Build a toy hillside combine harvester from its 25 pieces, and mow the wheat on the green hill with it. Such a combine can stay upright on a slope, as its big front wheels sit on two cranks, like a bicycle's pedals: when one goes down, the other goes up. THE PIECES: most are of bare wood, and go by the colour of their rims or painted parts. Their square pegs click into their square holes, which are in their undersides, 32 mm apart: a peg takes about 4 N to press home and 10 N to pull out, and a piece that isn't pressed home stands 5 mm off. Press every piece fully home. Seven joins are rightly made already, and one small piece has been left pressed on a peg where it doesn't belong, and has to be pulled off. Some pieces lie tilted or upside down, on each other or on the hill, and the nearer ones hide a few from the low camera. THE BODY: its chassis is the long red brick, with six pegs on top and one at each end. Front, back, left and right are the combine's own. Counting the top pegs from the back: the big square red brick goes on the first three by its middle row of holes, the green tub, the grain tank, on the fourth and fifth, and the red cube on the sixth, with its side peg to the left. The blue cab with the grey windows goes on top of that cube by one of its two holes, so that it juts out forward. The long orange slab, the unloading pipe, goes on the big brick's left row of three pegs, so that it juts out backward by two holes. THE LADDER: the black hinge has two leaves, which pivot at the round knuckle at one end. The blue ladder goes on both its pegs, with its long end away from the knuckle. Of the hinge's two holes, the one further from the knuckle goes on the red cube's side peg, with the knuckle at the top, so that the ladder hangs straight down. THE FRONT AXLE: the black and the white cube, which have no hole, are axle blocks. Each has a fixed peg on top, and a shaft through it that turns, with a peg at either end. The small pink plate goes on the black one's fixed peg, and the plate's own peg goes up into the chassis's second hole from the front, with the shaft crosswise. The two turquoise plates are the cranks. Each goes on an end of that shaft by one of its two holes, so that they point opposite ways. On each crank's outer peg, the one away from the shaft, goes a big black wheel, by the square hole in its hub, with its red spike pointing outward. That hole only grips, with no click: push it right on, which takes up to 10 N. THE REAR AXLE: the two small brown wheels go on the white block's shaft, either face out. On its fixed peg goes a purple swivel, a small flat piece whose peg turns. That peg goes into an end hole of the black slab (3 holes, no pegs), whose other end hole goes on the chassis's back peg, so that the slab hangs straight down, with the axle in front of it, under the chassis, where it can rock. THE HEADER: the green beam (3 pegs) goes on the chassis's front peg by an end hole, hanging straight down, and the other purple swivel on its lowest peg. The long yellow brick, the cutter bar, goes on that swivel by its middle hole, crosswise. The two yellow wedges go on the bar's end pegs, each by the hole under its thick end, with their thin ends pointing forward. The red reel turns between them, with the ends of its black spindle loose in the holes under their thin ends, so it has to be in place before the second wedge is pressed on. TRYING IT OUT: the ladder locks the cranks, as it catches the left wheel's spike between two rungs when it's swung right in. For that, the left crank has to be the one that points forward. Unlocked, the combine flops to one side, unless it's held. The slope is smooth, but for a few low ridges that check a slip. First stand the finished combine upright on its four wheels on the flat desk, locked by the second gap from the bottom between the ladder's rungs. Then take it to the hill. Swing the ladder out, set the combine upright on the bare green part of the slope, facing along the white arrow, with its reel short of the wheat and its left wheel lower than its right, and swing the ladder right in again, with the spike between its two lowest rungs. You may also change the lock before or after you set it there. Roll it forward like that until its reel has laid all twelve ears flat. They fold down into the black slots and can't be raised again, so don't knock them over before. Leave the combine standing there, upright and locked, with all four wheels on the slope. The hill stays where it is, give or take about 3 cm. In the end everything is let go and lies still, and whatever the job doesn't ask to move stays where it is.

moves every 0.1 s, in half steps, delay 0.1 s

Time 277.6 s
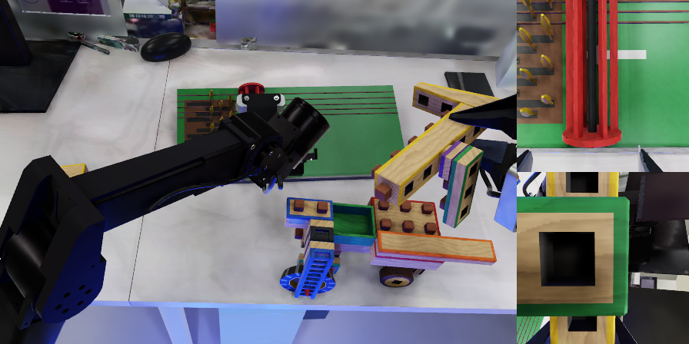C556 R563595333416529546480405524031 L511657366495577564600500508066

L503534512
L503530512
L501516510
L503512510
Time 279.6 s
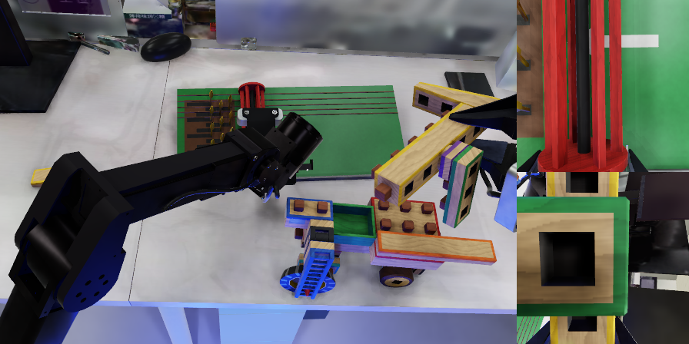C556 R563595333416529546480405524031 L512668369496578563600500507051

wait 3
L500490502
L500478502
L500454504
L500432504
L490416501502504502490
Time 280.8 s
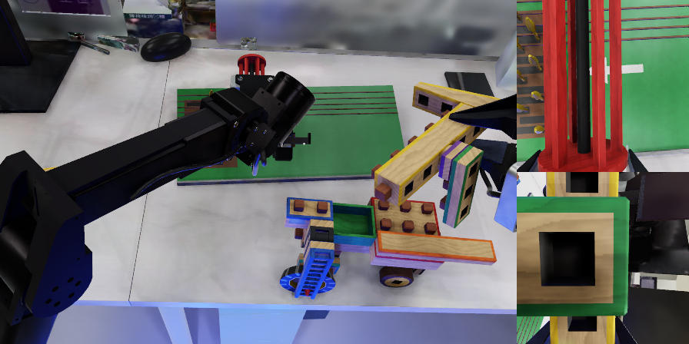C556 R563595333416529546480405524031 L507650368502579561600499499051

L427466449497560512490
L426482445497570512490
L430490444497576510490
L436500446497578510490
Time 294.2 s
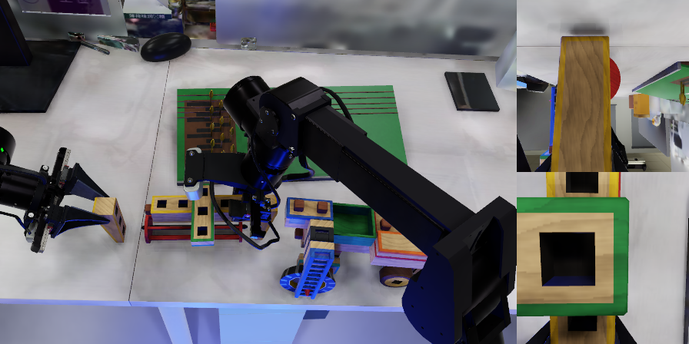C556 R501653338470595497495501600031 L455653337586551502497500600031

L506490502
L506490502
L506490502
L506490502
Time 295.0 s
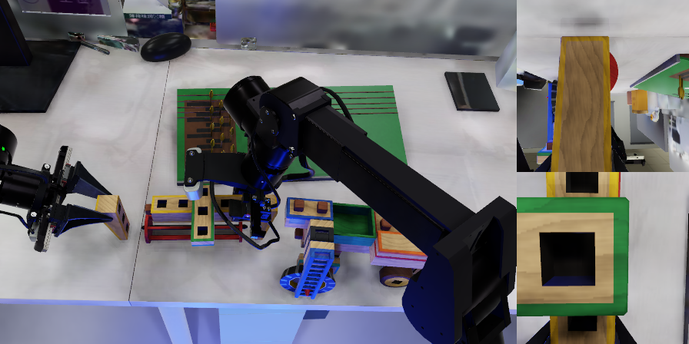C556 R502653338470595497495501600031 L456652337587550504496499600031

hold
R496500500500500502490
R492498501
R484498499
R482500497
R484506493
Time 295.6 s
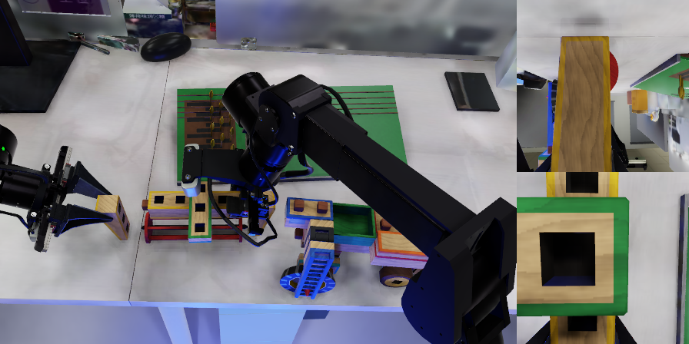C556 R500651339468595499495499600031 L456652337587550504496499600031

R488510493
R488508495
R488508495
R490510495
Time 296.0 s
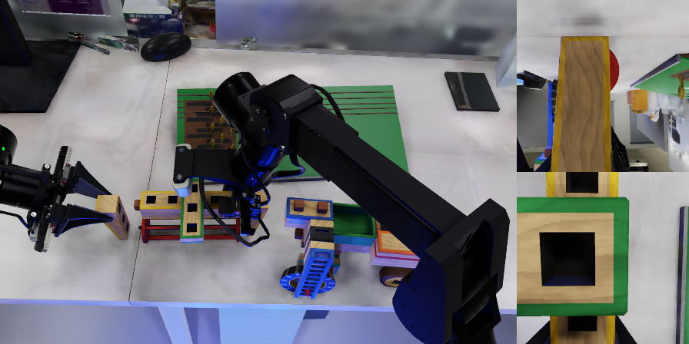C556 R497651339468595499495499600031 L456652337587550504496499600031

R490510495
R494508496
R498508496
R500508496
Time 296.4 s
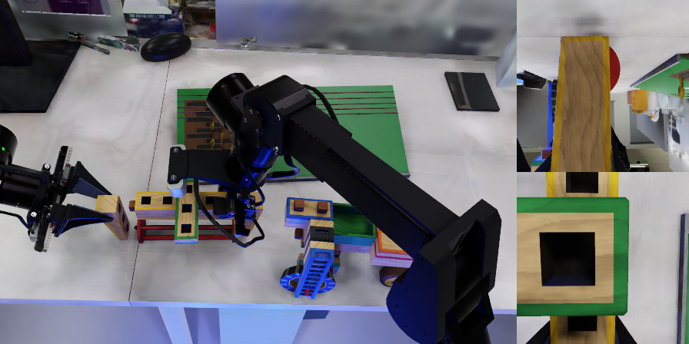C556 R496651338468595499494499600031 L456652337587550504496499600031

R500508496
R502508498
R502508496
R500506496
R500504498
R500504498
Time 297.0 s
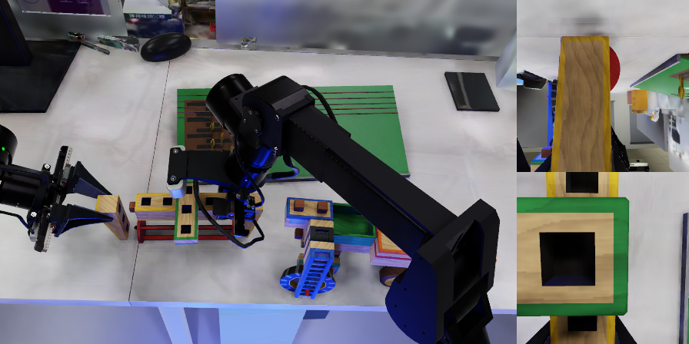C556 R496652338468595498495500600031 L456652337587550504496499600031

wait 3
R502500502
R504502504
R506502504
R506504504
R504504504
R502500504
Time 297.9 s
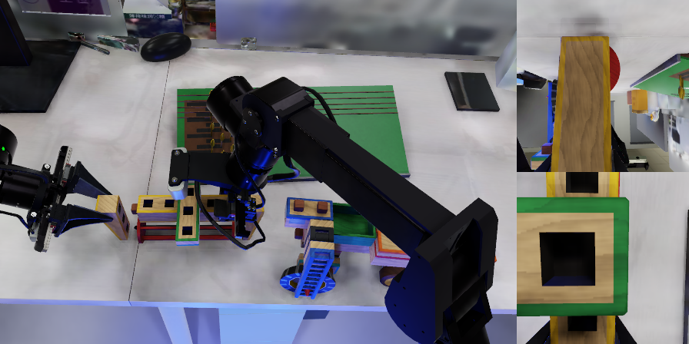C556 R496653338469595497495501600031 L456652337587550504496499600031

R500498504
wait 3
R496498504
R492500502
R490500501
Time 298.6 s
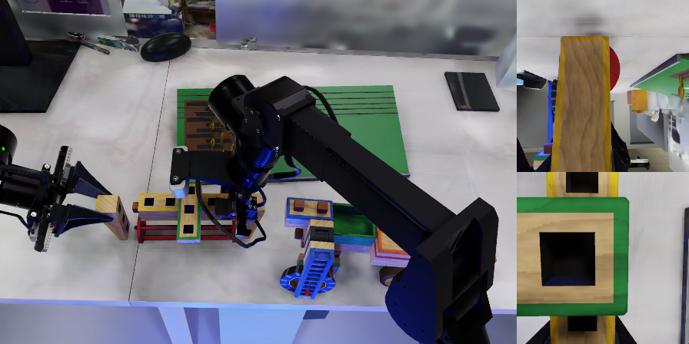C556 R496653339469595498495501600031 L456652337587550504496499600031

R486502499
R484502497
R488502497
R494502496
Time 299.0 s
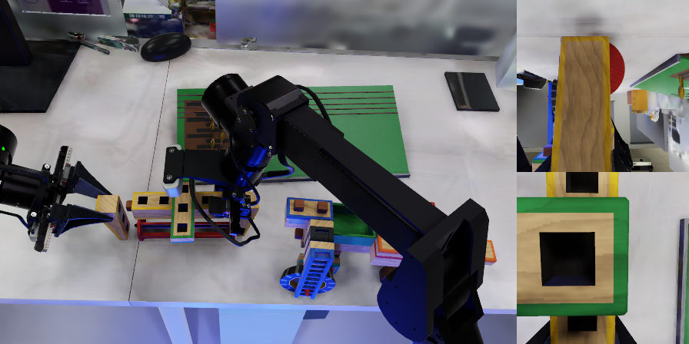C556 R494653339468595498494500600031 L456652337587550504496499600031

hold
hold
hold
hold
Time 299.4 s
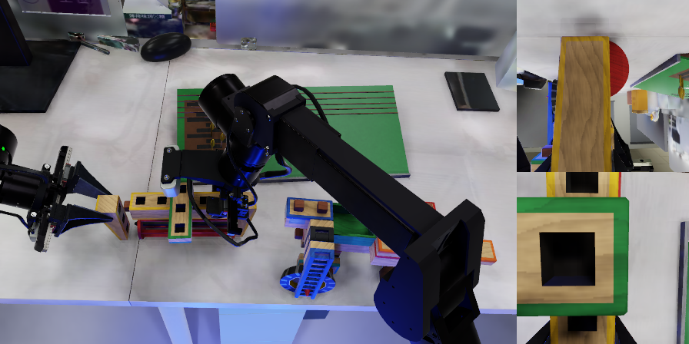C556 R493653339468595498494500600031 L456652337587550504496499600031

hold
hold
hold
hold
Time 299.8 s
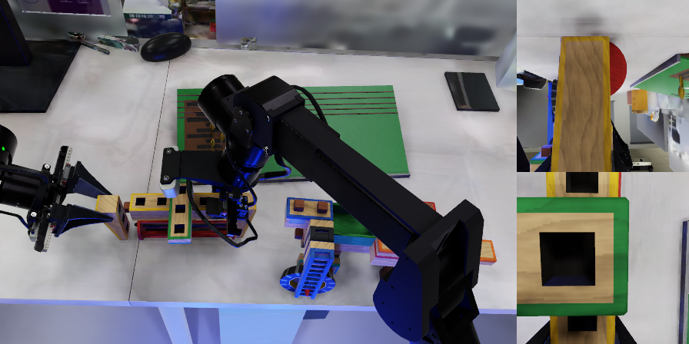C556 R493653339469595498495501600031 L456652337587550504496499600031

hold
hold
hold
hold
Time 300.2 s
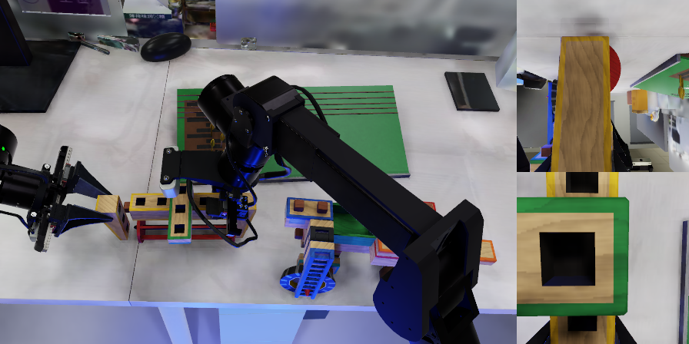C556 R493653339469595498495501600031 L456652337587550504496499600031

hold
hold
R498500498 L502502502498498500490
R498500496 L504502502496496500490
R496500496 L502502504
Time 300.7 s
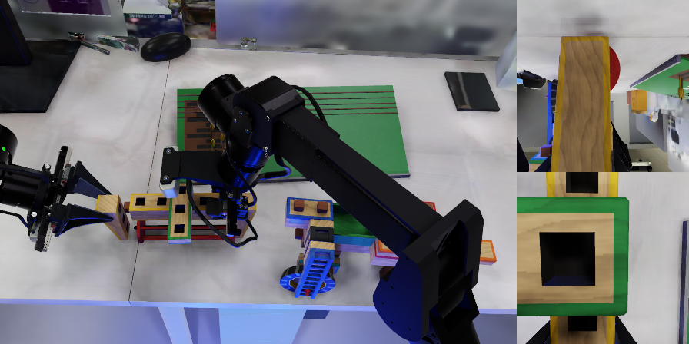C556 R493653339469595498495501600031 L457652337587550504496500600031

R494500498
R492500499
R488500499
R490500499
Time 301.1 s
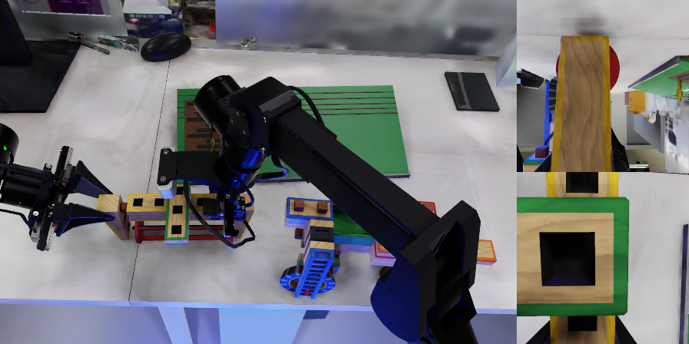C556 R492653339469595498495500600031 L457652338586550504495501600031

R490500499
R490498497
R490498497
R490498497
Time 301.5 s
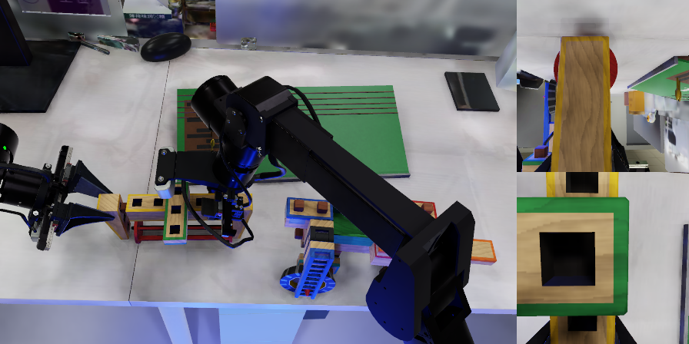C556 R492653339470595498495501600031 L457652338586550505494500600031

R490498497
R490498499
R490498499
R492498499
R492498499
R492498499
R494498498
R494498498
R494498498
R494498498
R494498498
R494498498
R494498498
R496498498
R496498498
R496498498
R496498498
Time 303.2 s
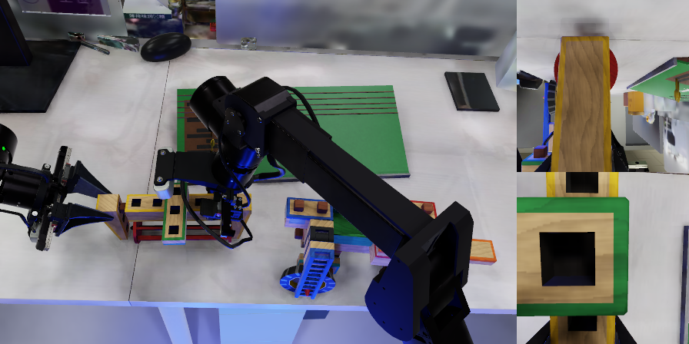C556 R492653339470595498495501600031 L456652338586550505494501600031

R496498498
R498496498 L502502500
R500496498500498504490 L504504502498498500490
L504506504
R500496498 L502508504
R500496498 L502508504
R500496496 L502508502
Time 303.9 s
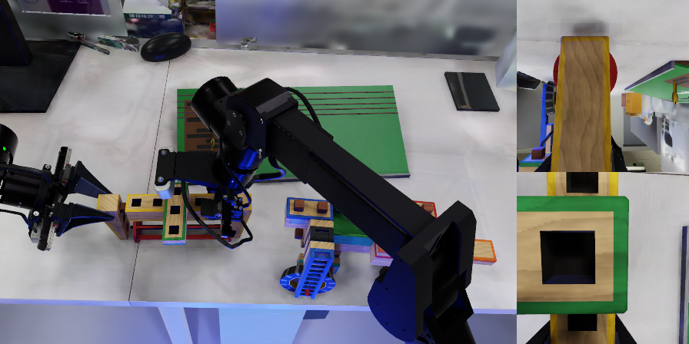C556 R492653339469595498495500600031 L456653338586551505493501600031

R502498498 L502504500
R506498498 L498504498
R506498498 L498502500
R506500498 L498500504
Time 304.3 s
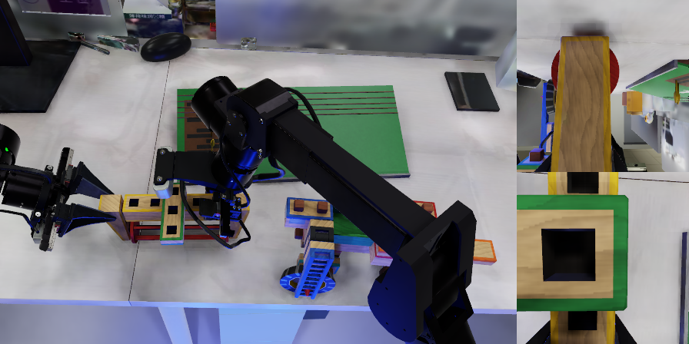C556 R491653339467595498495500600031 L457653338587550505493502600031

R502500498 L498500504
R498500500 L498500500
hold
L496502502
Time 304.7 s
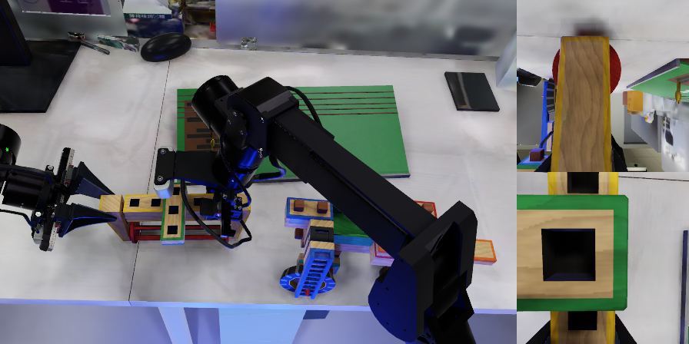C556 R491653338468595498495501600031 L457653338587549505493502600031

R496504500 L494506502
R496504500 L494506502
R496504500 L494506502
R498504500 L496506502
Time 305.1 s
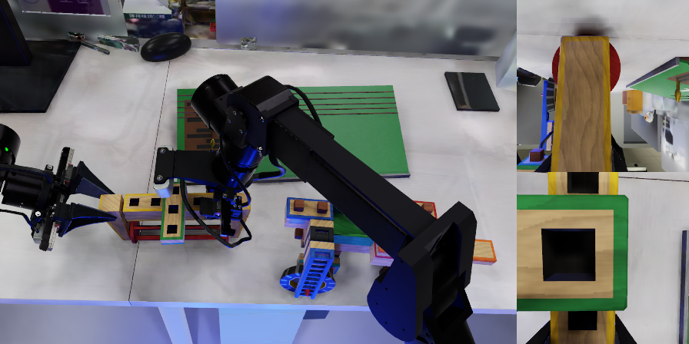C556 R491652338468595498495501600031 L457652338587549505493502600031

L496504502
L496502502
hold
hold
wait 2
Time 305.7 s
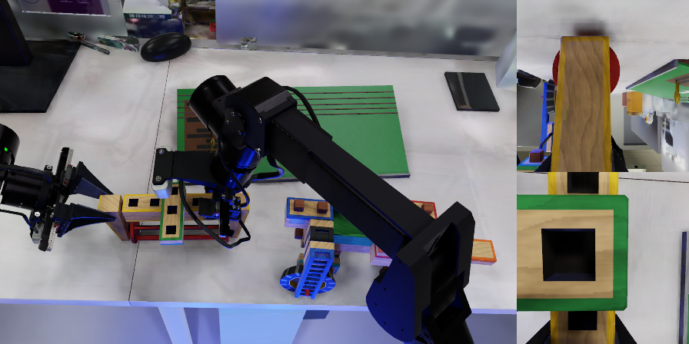C556 R491653338468595498495500600031 L457653338586550505493502600031

hold
R482498495500498504490 L504498500500502498490
R461496490500496506490 L508494498
R441490484501492514490 L518488497502504494490
R427486479501488520490 L528484494501506490490
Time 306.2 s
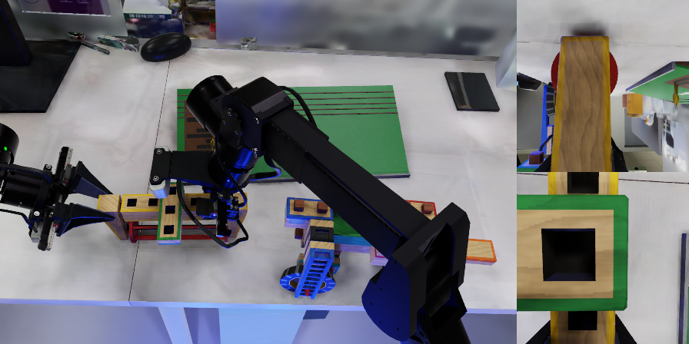C556 R490653339469595498496500600031 L456653338586551505494501600031

R427484479503486522490 L532480492499506488490
R430482478502486524490 L532476494499504486490
R432482478502488524490 L534476494499504484490
R432482478502488524490 L534476494499504484490
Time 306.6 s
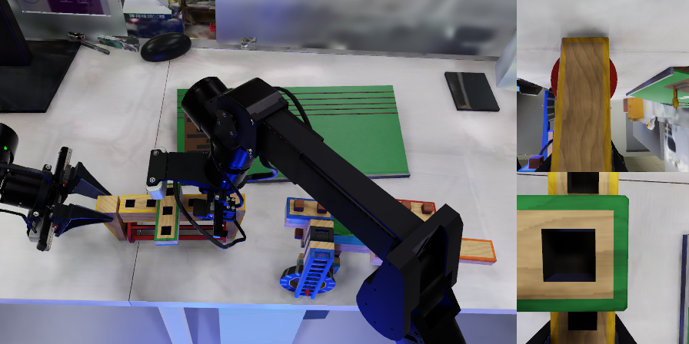C556 R489654339470595499496500600031 L456654338584553505494500600031

R432482478502486524490 L534476494499504484490
R447484483501490520490 L528476494499502486490
R459486487501492516490 L524478494499502486490
R467488490499492514490 L520480495497502488490
R475490492499494512490 L518480497497500488490
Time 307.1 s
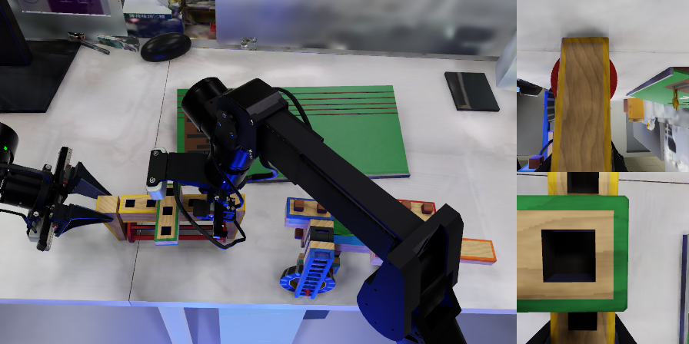C556 R489654339470595499496500600031 L456654338584553505494500600031

R481490491499494510490 L516482497497500488490
R486492493499496508490 L516484497497500488490
R492494495499496508490 L514484497497500490490
R496494496498498506490 L512484497497498490490
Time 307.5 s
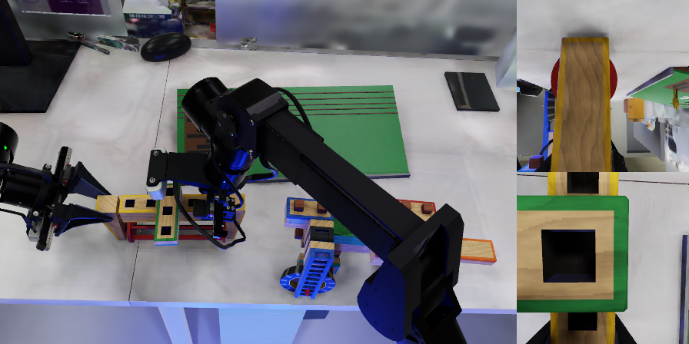C556 R489654339470595499496500600031 L456654338584554505495500600031

R502494498498498504490 L510486497497498490490
R502496498 L510486497497498490490
R502496498 L510486497497498490490
R502496498 L510486497497498490490
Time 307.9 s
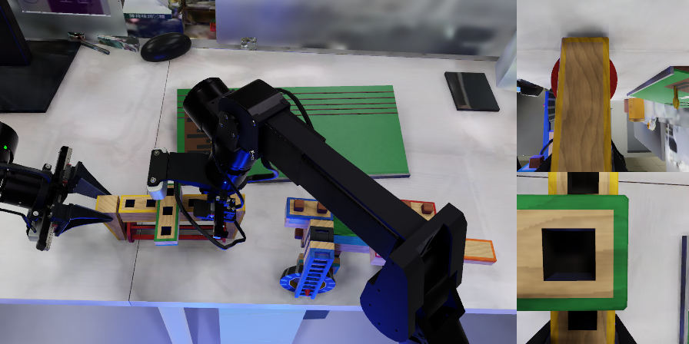C556 R489654338469595499496500600031 L456654338584554505495500600031

R502496498 L510486497497498490490
R502496498 L510486497497498490490
R500496498 L508488499499498492490
R498496498 L506488502499498492490
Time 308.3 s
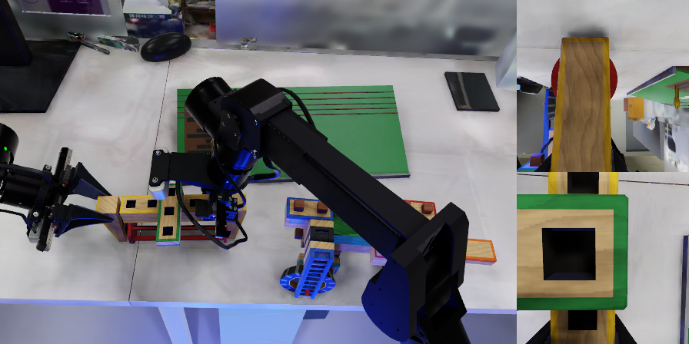C556 R490653338469595498495500600031 L456654338585553504494502600031

R498496500 L506490502502500494490
L504490502
L504490502
L504490502
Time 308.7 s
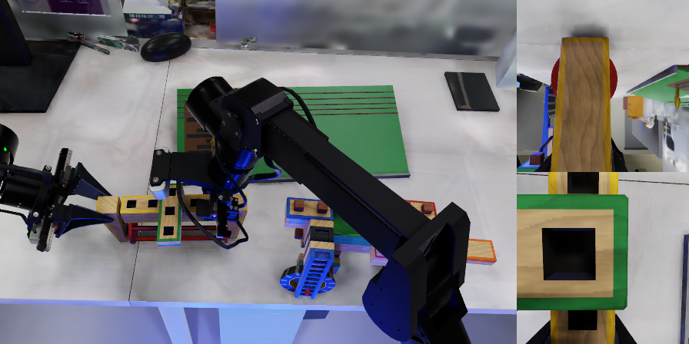C556 R490653338468595498495501600031 L456654338585552504494502600031

L504492504
R496498500 L504492504
R472498494501498510490 L512488501504502494490
R447496487501494518490 L520486501503504492490
R417488479504488528490 L534480498503506488490
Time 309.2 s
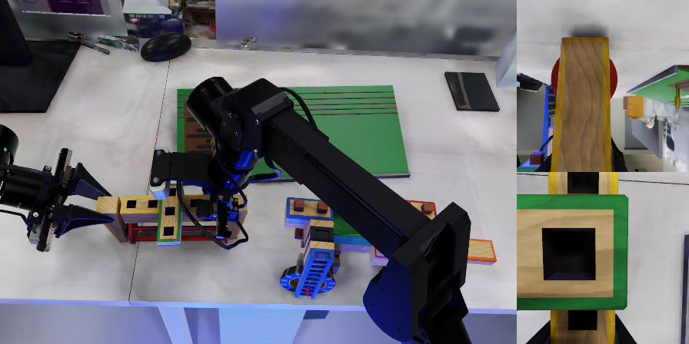C556 R490653338468595498495501600031 L456654338585552504494502600031

R388476471506482538490 L546472495503508482490
R390476473504482536490 L544472495503508482490
R394476475504480536490 L544472493501508482490
R396476472504480536490 L544472493501508482490
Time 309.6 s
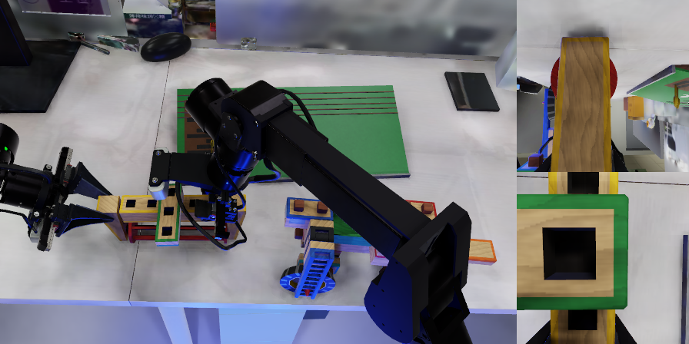C556 R489654338468595499496500600031 L456654338585553505494501600031

R396476472504480536490 L544472493499506482490
R451490487501490520490 L522480497499502488490
R506502504498500504490 L500490500498498494490
L502490500498498494490
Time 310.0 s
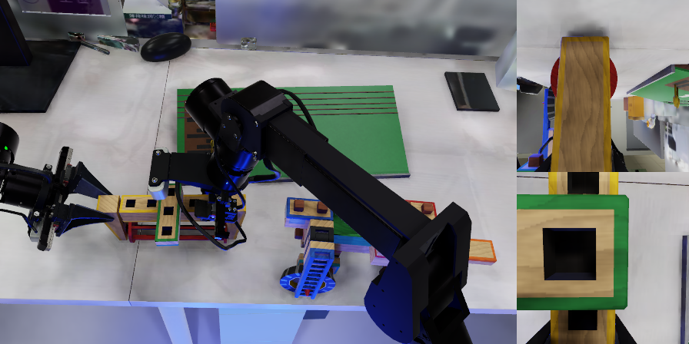C556 R489654338468595499496500600031 L456654338585553505494500600031

R496502500 L504490500498498494490
R496504500 L504494500
R494504500 L502494500
R494502500 L502494500
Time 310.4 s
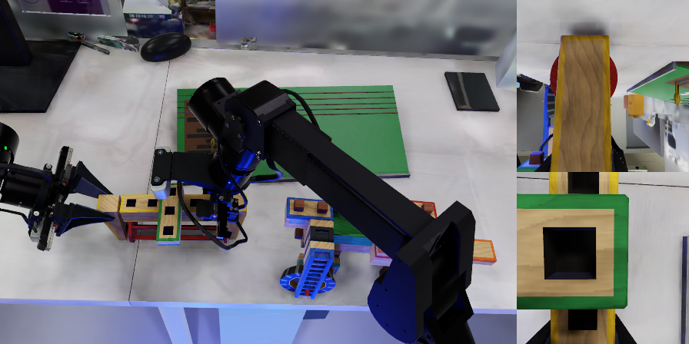C556 R490653338466594498495500600031 L456653338585552505494501600031

R494502500 L502494500
R496502500 L502494500
R496502500 L502494500
R463502490501494516490 L514492497500502494490
R431500482502488528490 L526488494499504492490
R392486475505480540490 L542482493499508486490
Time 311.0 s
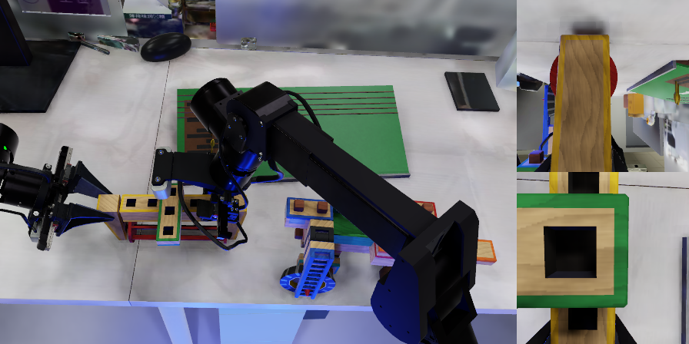C556 R490653338465594499496500600031 L456653338586551505494500600031

R354470465507472552490 L558474490499512482490
R358470467507472550490 L556474490499512482490
R362470465505472548490 L555476488499510480490
R385474459501476540490 L541480487497508484490
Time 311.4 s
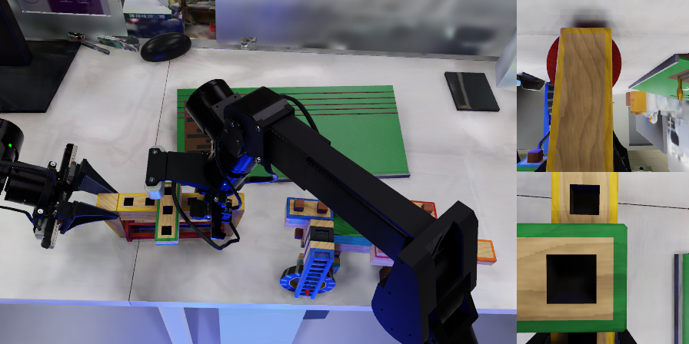C556 R486653339461592501494496600031 L458652339586551504496499600031

R391472463501478540490 L539480490497506482490
R465494482495490518490 L512492493497500490490
R536516502490504497490 L482502499496494500490
R530516500490502497490 L486502499496494500490
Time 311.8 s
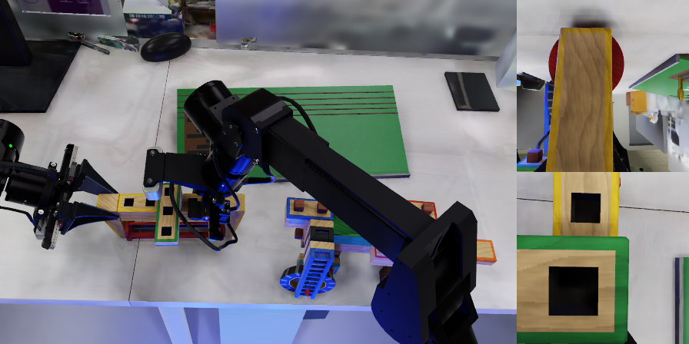C556 R486653338459591500494497600031 L458652338586550504496500600031

R524514502496502494490 L488502503
R524516504499504490490 L488508503
R524516504499504488490 L488508503500498506490
R524516504499504488490 L488508505502498506490
